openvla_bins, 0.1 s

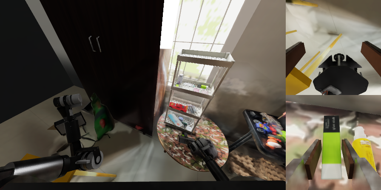R 419 432 961, 20 15 97, 96 16 -22, 27. L -461 284 667, 0 84 55, 75 -37 56, 74. Base. Camera 966, -2 -78 -63

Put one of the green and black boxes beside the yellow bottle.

128 128 128 128 128 128 125 128 128 128 128 128 128 255 128 128 128
